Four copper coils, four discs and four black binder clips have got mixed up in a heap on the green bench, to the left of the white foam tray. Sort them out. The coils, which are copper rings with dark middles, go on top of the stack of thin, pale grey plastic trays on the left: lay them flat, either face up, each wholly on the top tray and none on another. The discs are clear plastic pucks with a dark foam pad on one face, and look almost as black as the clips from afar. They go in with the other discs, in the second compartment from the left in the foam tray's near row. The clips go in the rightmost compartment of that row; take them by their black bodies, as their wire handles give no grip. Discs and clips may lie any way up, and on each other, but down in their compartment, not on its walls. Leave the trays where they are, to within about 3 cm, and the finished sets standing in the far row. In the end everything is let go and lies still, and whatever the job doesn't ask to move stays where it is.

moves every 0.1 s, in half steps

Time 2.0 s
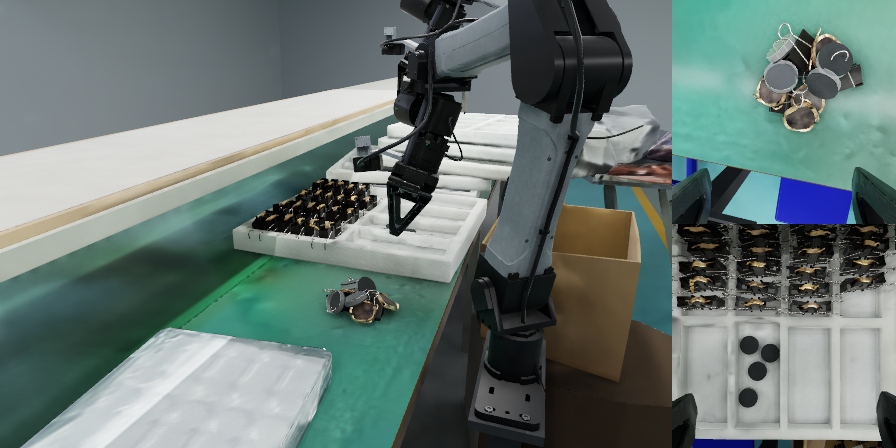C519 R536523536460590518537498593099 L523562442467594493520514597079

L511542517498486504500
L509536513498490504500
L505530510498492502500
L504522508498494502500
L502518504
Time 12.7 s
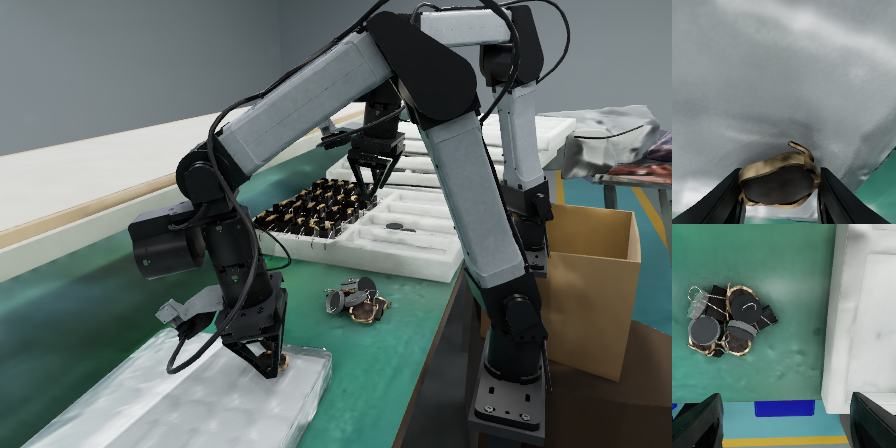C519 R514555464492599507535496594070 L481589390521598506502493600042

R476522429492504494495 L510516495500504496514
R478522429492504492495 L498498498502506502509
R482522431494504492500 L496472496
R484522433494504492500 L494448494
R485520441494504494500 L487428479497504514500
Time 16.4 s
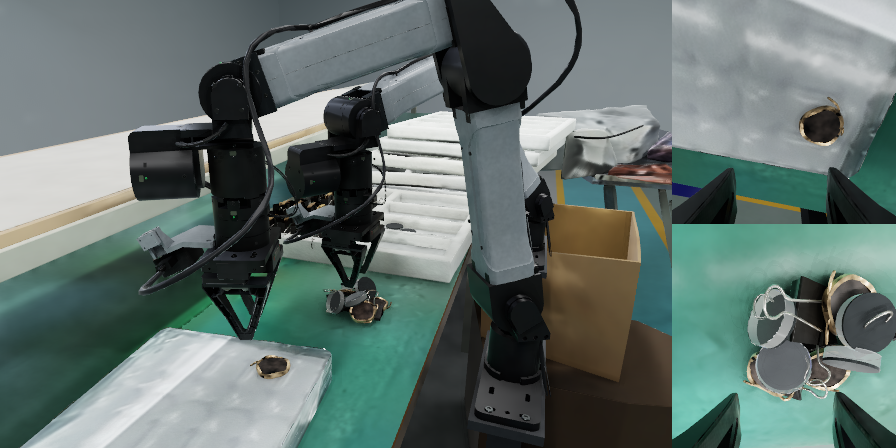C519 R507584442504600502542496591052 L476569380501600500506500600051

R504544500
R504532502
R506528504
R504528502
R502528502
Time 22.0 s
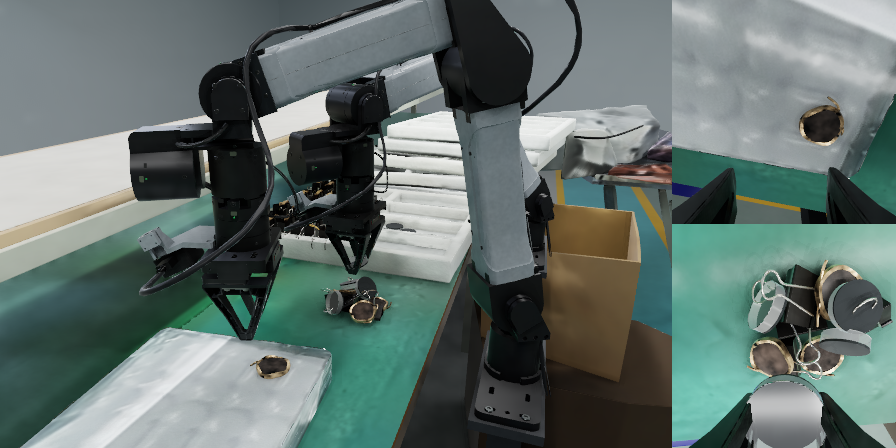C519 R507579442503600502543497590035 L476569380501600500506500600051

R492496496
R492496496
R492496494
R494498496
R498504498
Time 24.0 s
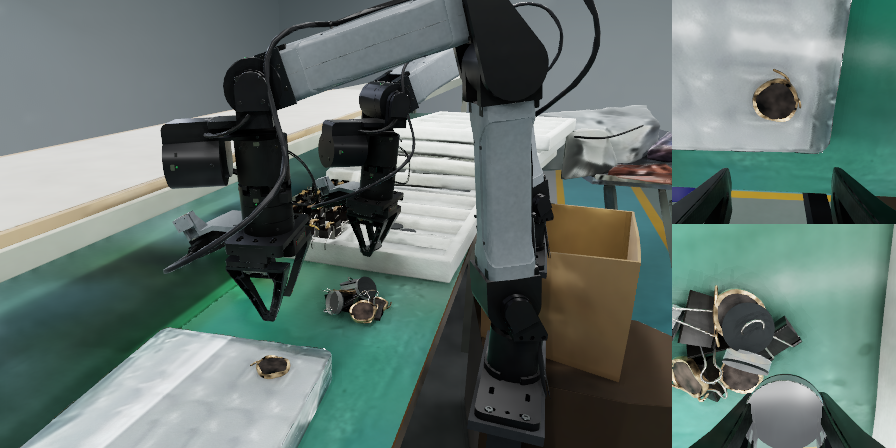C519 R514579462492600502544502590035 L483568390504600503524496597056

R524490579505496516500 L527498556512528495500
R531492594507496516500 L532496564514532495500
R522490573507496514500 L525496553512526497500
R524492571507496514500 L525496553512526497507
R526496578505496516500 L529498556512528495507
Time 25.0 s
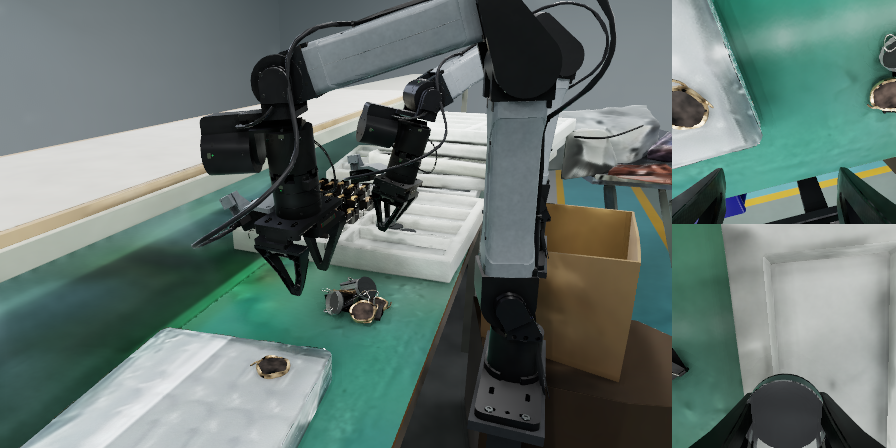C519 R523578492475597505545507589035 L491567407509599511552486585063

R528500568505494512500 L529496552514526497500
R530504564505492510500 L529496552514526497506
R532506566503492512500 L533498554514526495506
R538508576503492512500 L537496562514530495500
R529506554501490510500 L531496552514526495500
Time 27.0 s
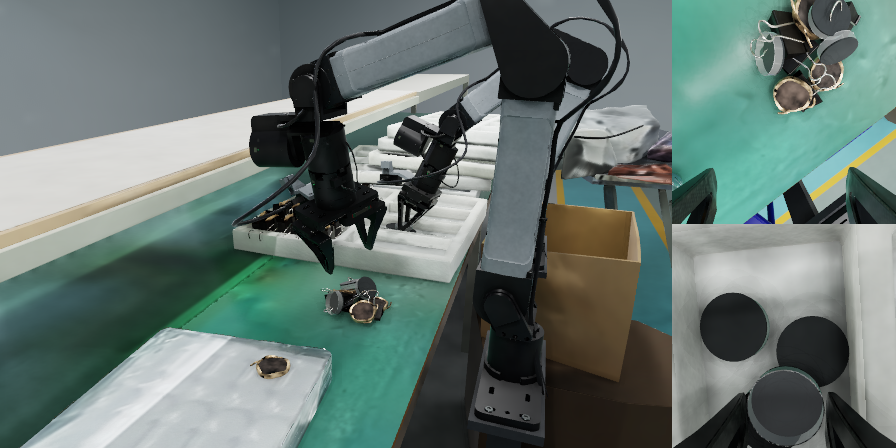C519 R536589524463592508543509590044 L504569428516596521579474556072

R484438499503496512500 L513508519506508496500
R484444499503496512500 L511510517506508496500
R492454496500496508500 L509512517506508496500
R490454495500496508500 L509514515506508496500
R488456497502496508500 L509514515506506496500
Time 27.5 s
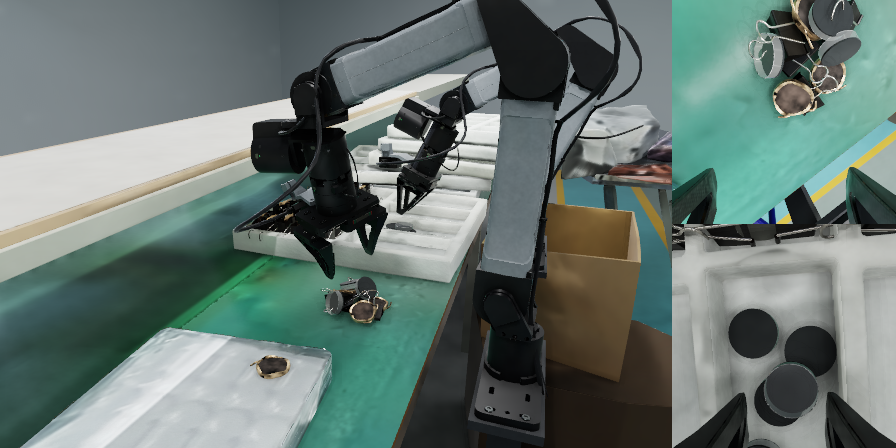C519 R535580525461592509543510590044 L504571428516596522579474555072

R490462495502496508500 L509512515506506496500
R492468496502496508500 L509510515504506496500
R492470496502496508500 L509508515504506496500
R492468496500496508500 L509508515504506496500
R492468496500496506500 L509510515504506494500
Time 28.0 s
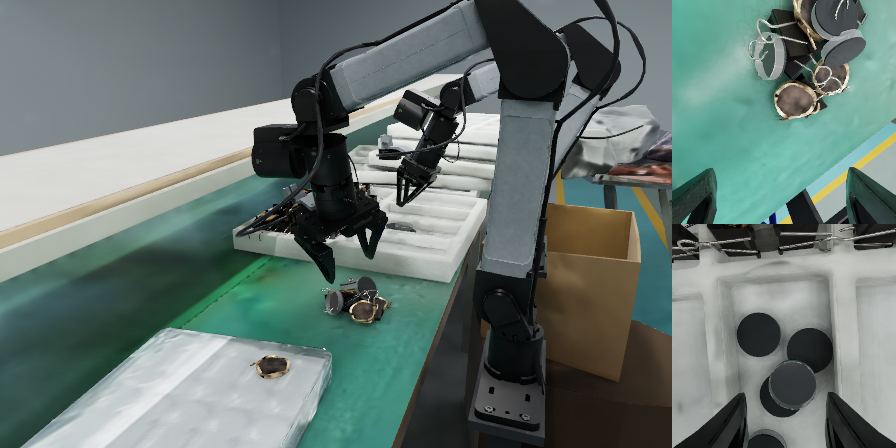C519 R535576525461592509543510590044 L504573428516596522579474555072

R492472496502496508500 L509508515504506494500
R492480496502496508500 L509506515504506494500
R494486496500496508500 L509506515504506494500
R494486494500496506500 L509506515504506494500
R494486494500496506500 L507506512504506496500
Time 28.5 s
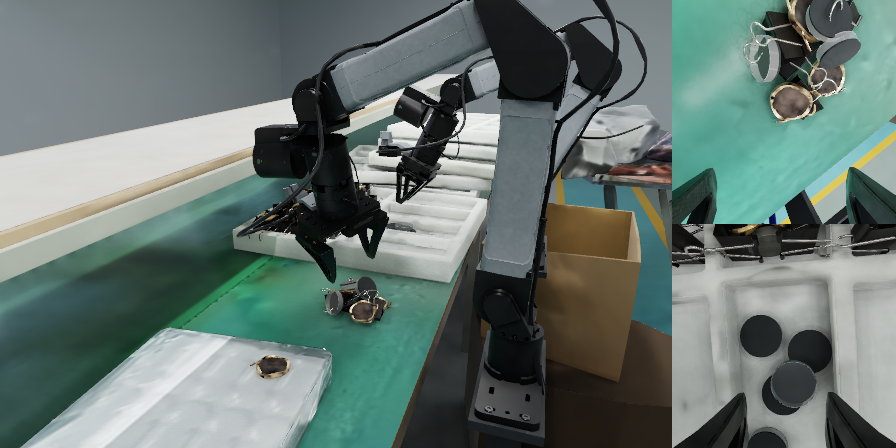C519 R534574525460591509543510590044 L505573429517596523580473554072

R494486496500496506500 L506508508502504496500
R494488496500496506500 L504506504
R496494496 L502504502
R498498498
hold
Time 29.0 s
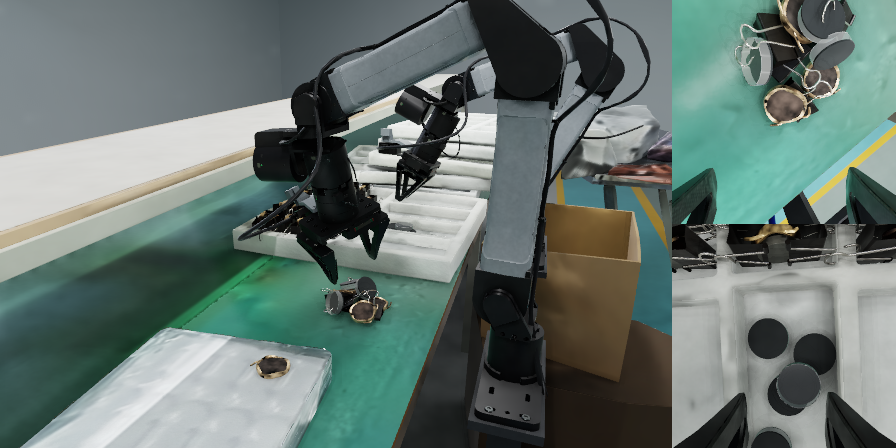C519 R534573524458590508541511591044 L505574430519595524580471552072

hold
hold
hold
L506528508504500500495
L513556517508502498495
L525572521510502495492
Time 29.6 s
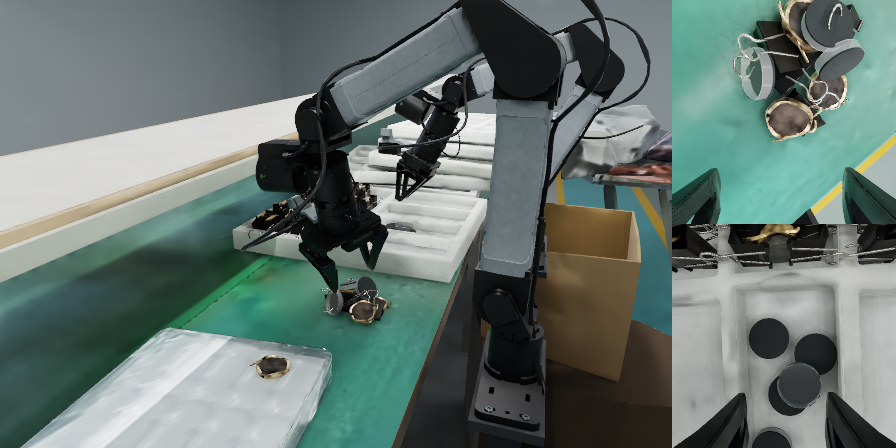C519 R534573524458590508541511591044 L505580432517595527582471550067

L521550515508500494493
L521546515504498494500
L515548519
L517550517500496494500
L517542511498494494500
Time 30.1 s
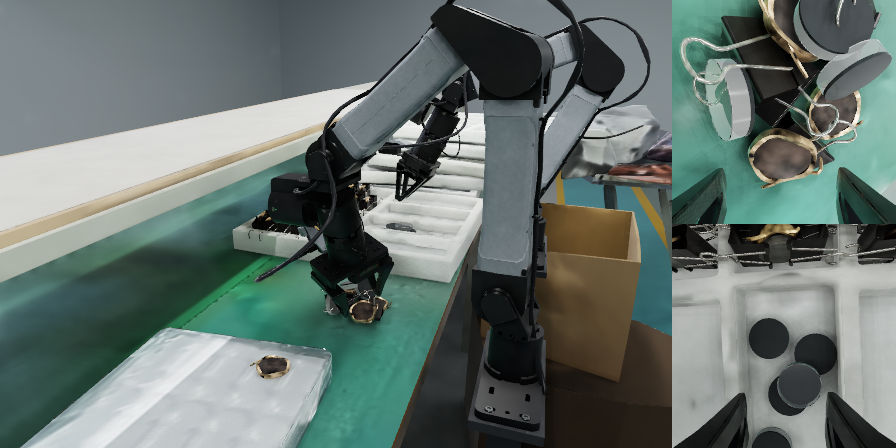C519 R534573524458590508541511591044 L509592436519594529583469547062

L512528509498494496500
L510522507498494496500
L506516504498494496500
L504512504498494498500
L502508502500494498500
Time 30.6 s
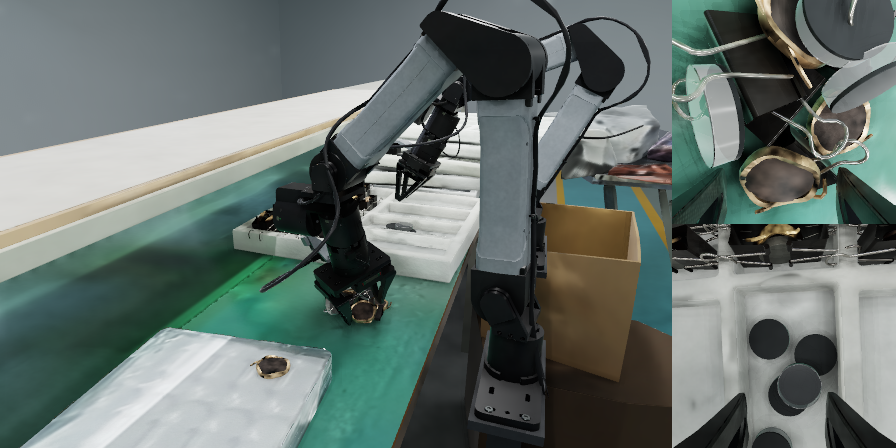C519 R534573524458590508541511591044 L510595437519594529582469548061

L502506500500494498500
L502506496
L502506496
L504506496498496498495
L502506496498496498495
L504504494498494498492
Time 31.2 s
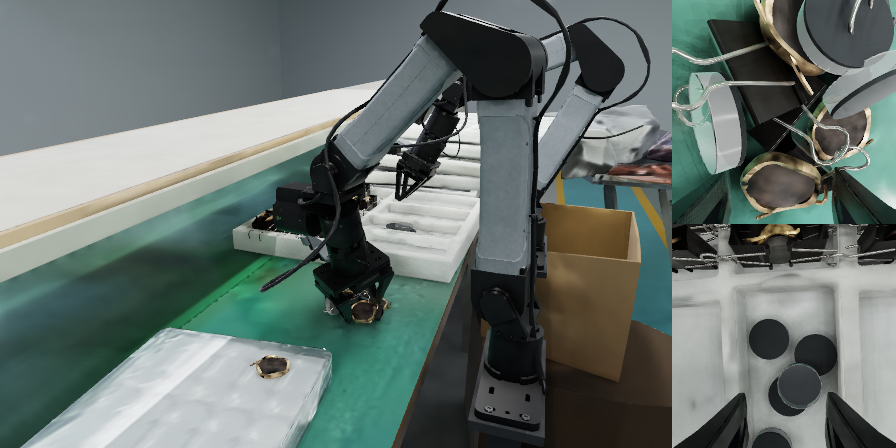C519 R534573524458590508541511591044 L509595438518594530582469548056

L504504494498494496492
L504502494498496496492
L502502496498496498492
L500502498500498498492
L500502496498498500492
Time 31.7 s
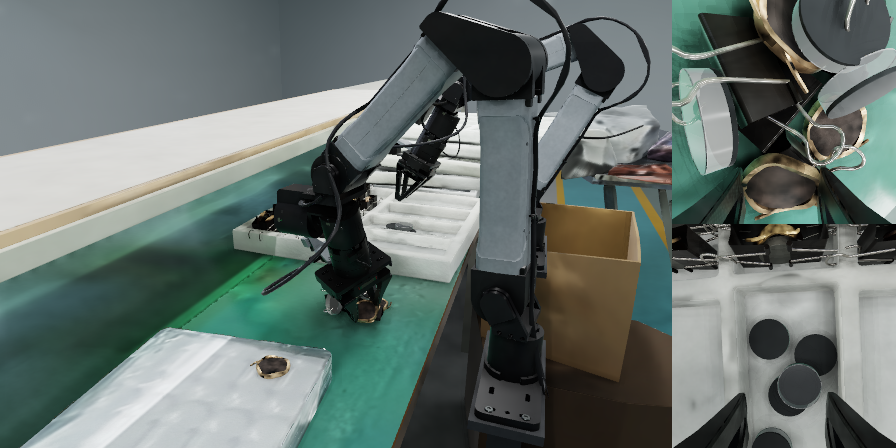C519 R534573524458590508541511591044 L510596438519593531581467549042

L498502496496500502492
L498502496496500502492
L496502494496500502495
L496502494496500502506
L482482495500498506500
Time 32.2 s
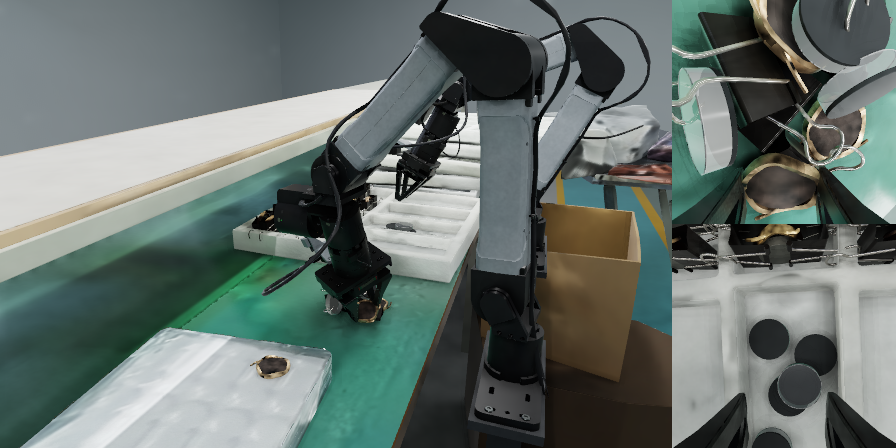C519 R534573524458590508541511591044 L510596438519593531580467549041

L468462496502496508500
L468430492501498510500
L460398498507498512500
L469384508511502515500
L481386513511506513500
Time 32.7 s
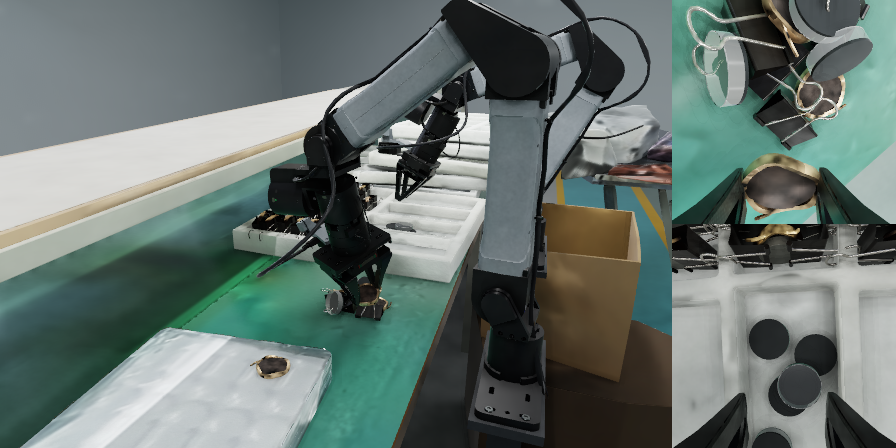C519 R534573524458590508541511591044 L511585434522594526578467553041

L485420515511506511500
L481448517511506513500
L483466517511506513500
L485468515511506511500
L483468515511506513500
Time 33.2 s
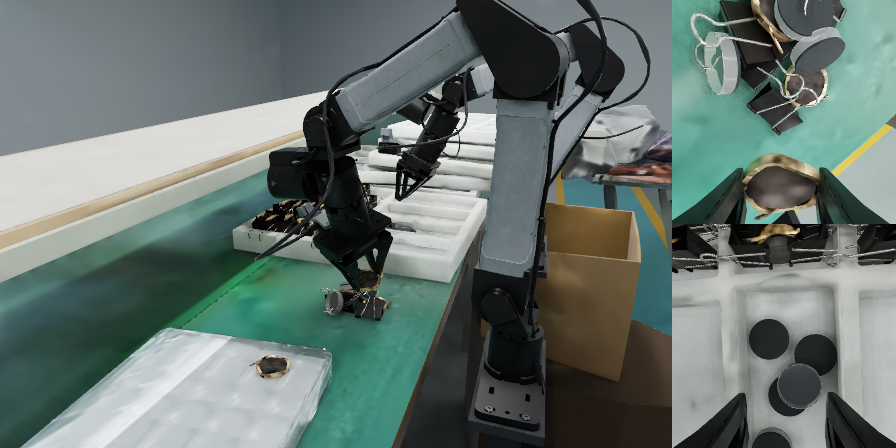C519 R534573524458590508541511591044 L510580434522594526578467553041

L483468517511504513500
L487472515509504511500
L493482510508502504500
L498492506
L502496506
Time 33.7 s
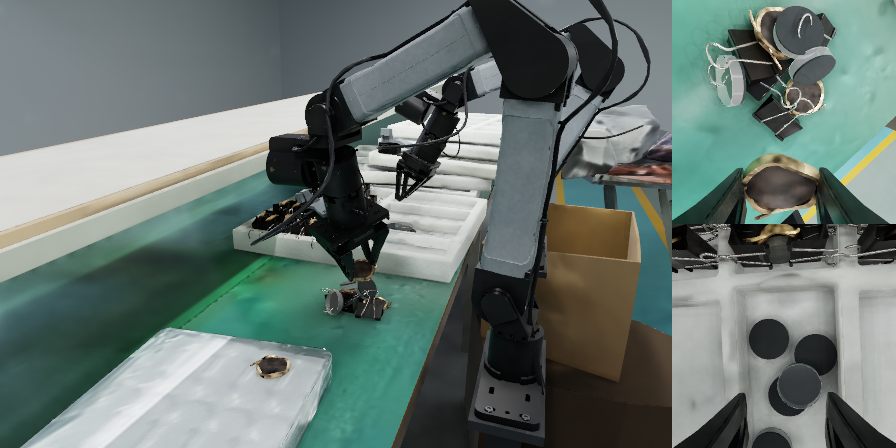C519 R534573524458590508541511591044 L508577435518594529581469550041

L502496504
hold
hold
hold
hold
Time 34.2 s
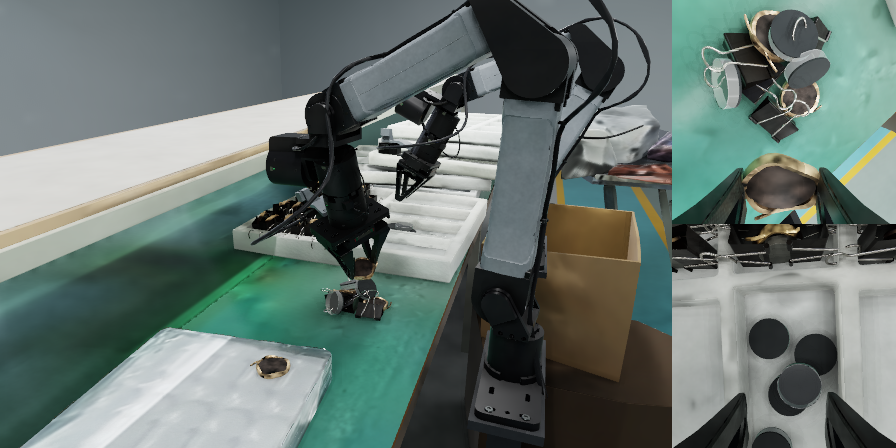C519 R534573524458590508541511591044 L509576436519594530581468550041

hold
R497498478500506500500 L485504473494500502500
R494496456500510500500 L471506446488498501500
R491494441500516502500 L458510424484498505500
R496494460500520500500 L464516434484502505500
R498496462498524498505 L466520430482504503500
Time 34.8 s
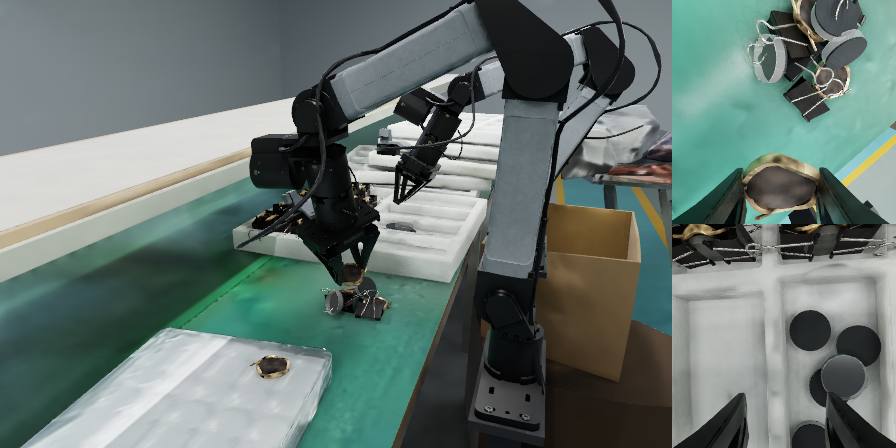C519 R532572514457590508541512590045 L504575427516595527580471553041

R498496456500526498505 L464520422480506501500
R495494444500528500500 L457520409478504501500
R493490444500532502500 L457520407476506503500
R491488447500534504500 L457518405476508503500
R487484451500534504500 L461518408478508501500
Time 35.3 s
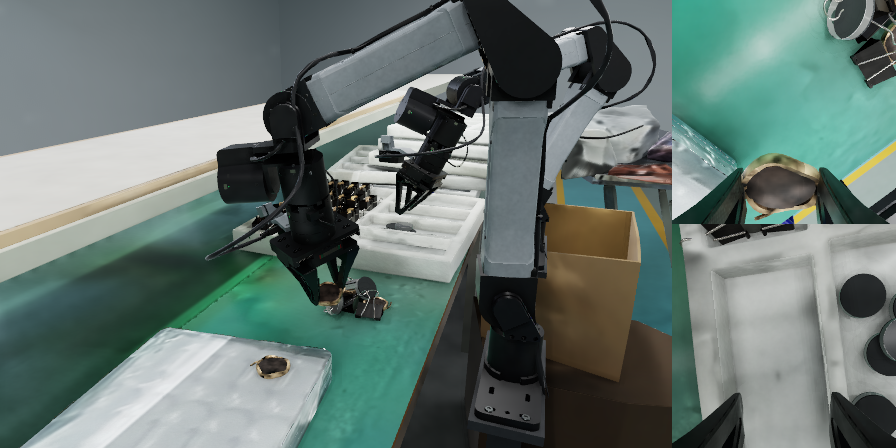C519 R532573499459591510548512587048 L495576411513597519580479556041

R481480449502534506505 L461518406478508501500
R479478445502534506505 L463518406478508499500
R479478447502534508500 L465518406478508499500
R479478447501534510500 L463518408478506501500
R477476447501534510500 L461518408478506501500
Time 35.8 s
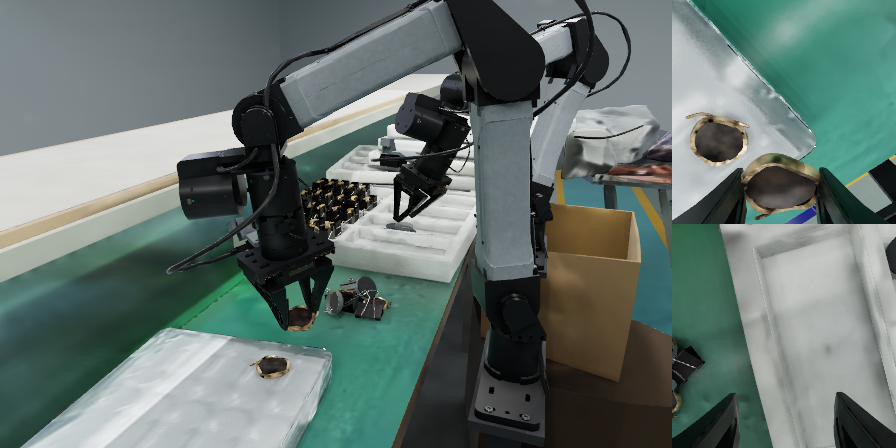C519 R530572485461591515558512580053 L487576395510599510581486556041

R477478445499532510500 L457518407478506501500
R478480465499526510500 L470518430480506499500
R480480461501526510506 L472518428480506499500
R481480451501524510506 L468518422480504499500
R477482437501524510500 L463518408480502499500
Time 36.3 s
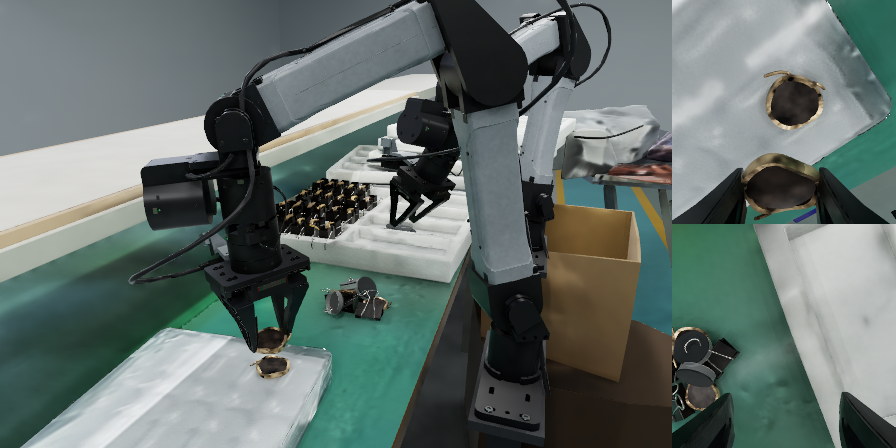C519 R528570474461590519567513573058 L479576382507600501582493556041

R477482437501526510500 L465530406478502497500
R476482435501528512500 L465538408478504499500
R477482443499526512500 L473542418480504497500
R479482449499524512500 L497562440485504489500
R481482451501522512500 L514580459491502485500
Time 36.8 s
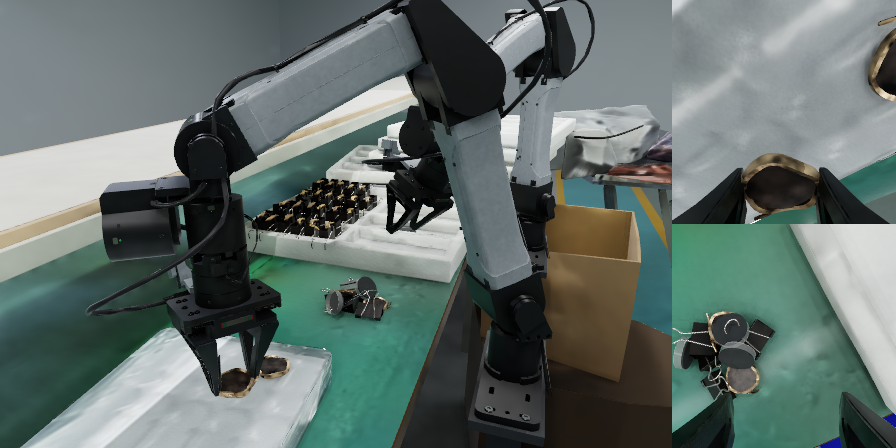C519 R526569461462589523574515565058 L471582369503600493583501556041

R479486451501520512505 L524580473493502484500
R481488453501518510505 L535576484495500482500
R480490459501518510500 L531558488495500484500
R482492461501516510500 L527544487495500486500
R482496465503514510500 L514524495496500492514
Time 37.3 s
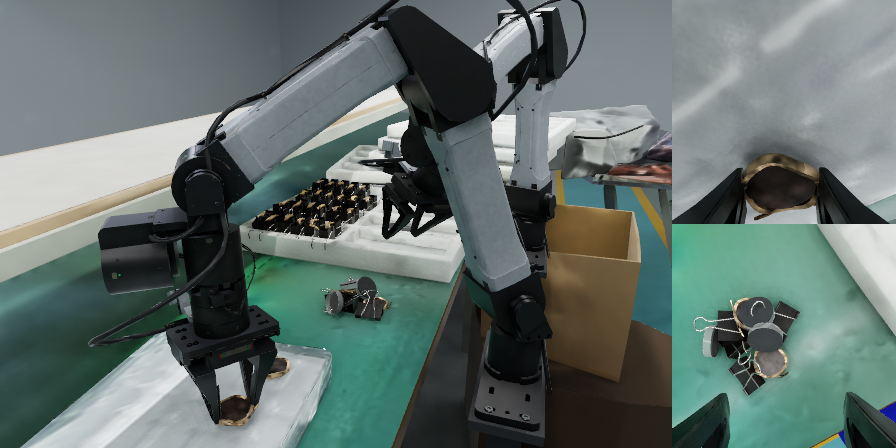C519 R524568452462589526579517558063 L472588368505600493584500555044

R482498469504512508500 L506510500498502496509
R481502477504510508500 L506480500498498496500
R481506487504510508500 L506452498
R482506493504508506500 L498448496
R484504495504504506500 L492444494498484508500
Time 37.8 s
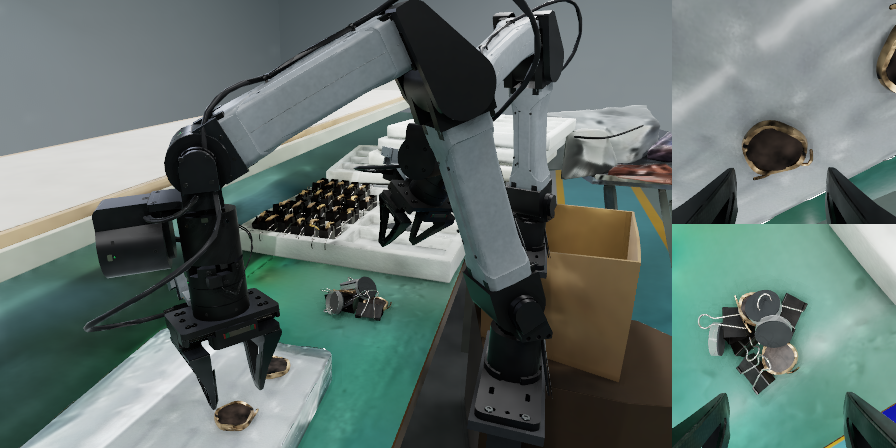C519 R523570449462588528582517555063 L473583368508599494584497555050

R484502497504502506500 L496448496501474510500
R484502499504502506500 L498452496503468510500
R486502501506502504500 L498468494504472508500
R488508501506502504500 L498474494502474506500
R488514501506502504500 L500478496504476504500
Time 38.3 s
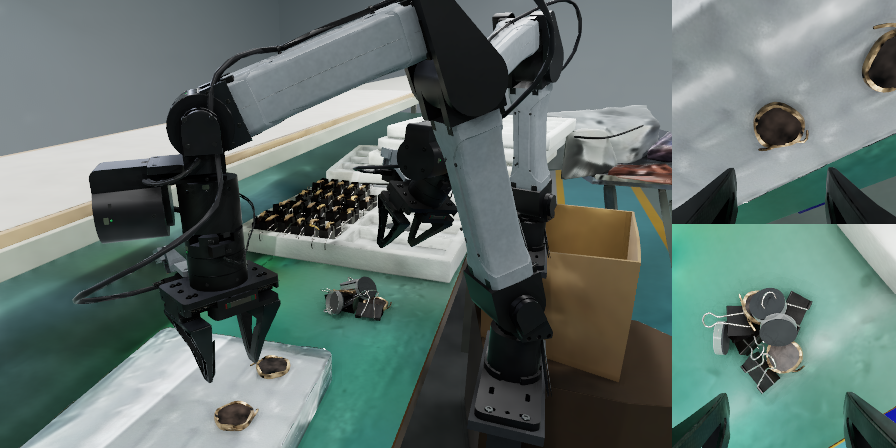C519 R522570448461588527582520554063 L472575369504600497577499564050

R490516503506502504500 L500476494502476504500
R494520508510502503500 L500476492502478506500
R495522510510502501500 L500476494502478506500
R494522508510502501500 L502476494502480506500
R494524508508502500500 L500476494502480504500
